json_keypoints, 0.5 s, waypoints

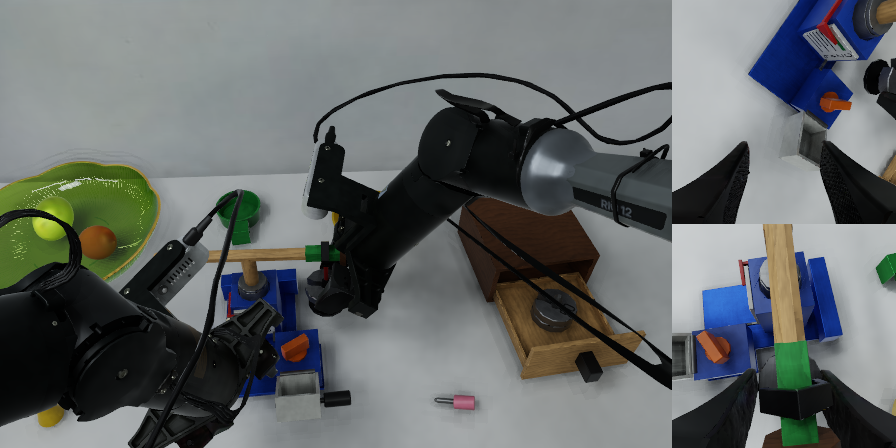R 372 35 73, 8 54 -84, 99 -13 1, 44. L 245 112 92, 34 -22 -91, 61 -69 39, 49. Camera 8 25 540, 69 0 -72, -3 -100 -3
{"right": {"points": [362.8, -29.7, 173.8, 340.8, 38.9, 72.7, 404.0, 30.8, 73.6]}, "left": {"points": [204.6, 138.4, 202.1, 266.5, 88.6, 105.8, 224.3, 136.0, 78.8]}}

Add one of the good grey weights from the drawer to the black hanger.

{"right": {"points": [325.3, -125.6, 217.0, 331.9, -57.3, 111.4, 390.6, -106.5, 111.0]}, "left": {"points": [204.5, 138.3, 202.0, 266.7, 88.1, 105.9, 223.7, 136.2, 78.5]}}
